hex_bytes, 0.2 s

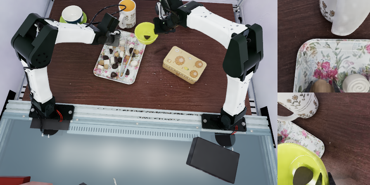R 94 663 565, -35 85 40, 93 26 27, 8. L -126 755 581, 14 80 58, 97 1 -24, 27. Camera 780, 1 94 34, 100 -1 0

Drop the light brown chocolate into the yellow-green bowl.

800800800800800800F9C8CF81A7187EE7E8800C1B
